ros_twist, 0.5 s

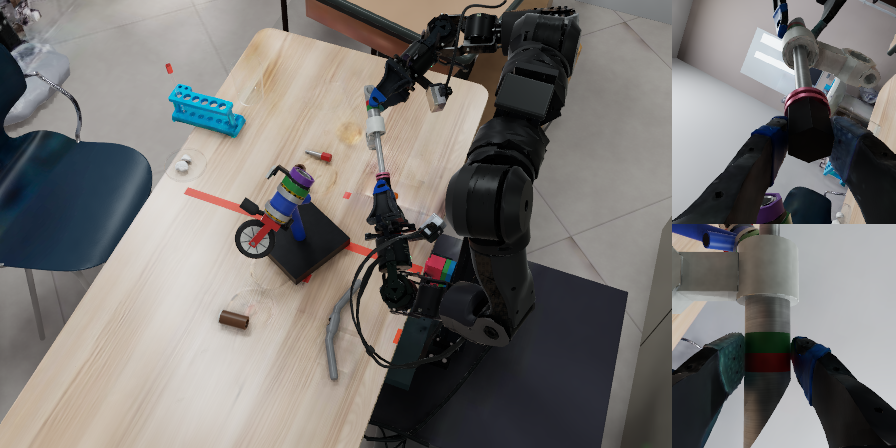R 264 -140 256, 35 91 -23, -16 30 94, 24. L 195 -12 206, 47 -83 31, -15 -42 -90, 21. Camera -20 739 1240, 21 -52 -83, -93 -38 0

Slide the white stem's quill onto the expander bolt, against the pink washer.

right_twist: {linear: {x: 0.001, y: 0.007, z: -0.008}, angular: {x: 0.00, y: 0.00, z: 0.01}}
right_gripper: {position: 0.000}
left_twist: {linear: {x: 0.000, y: 0.000, z: 0.000}, angular: {x: 0.00, y: 0.00, z: 0.00}}
left_gripper: {position: 0.000}
